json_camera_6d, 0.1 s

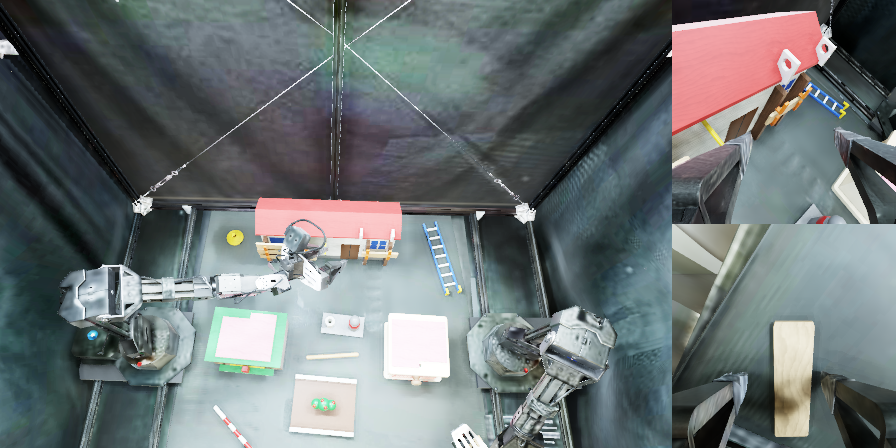R 322 569 1092, -4 41 91, -51 -79 34, 52. L -5 80 1100, 77 -28 58, 64 43 -64, 64. Camera 1238, 2 -43 -90
{"right": {"position": [0.322, 0.569, 1.092], "rotation": [-0.862, 0.446, -0.243, -0.506, -0.794, 0.337], "gripper": 0.052}, "left": {"position": [-0.005, 0.080, 1.100], "rotation": [0.071, -0.859, -0.506, 0.637, 0.429, -0.640], "gripper": 0.064}}

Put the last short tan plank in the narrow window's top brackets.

{"right": {"position": [0.324, 0.564, 1.099], "rotation": [-0.866, 0.443, -0.232, -0.498, -0.804, 0.325], "gripper": 0.042}, "left": {"position": [-0.005, 0.080, 1.100], "rotation": [0.071, -0.860, -0.506, 0.636, 0.429, -0.641], "gripper": 0.064}}
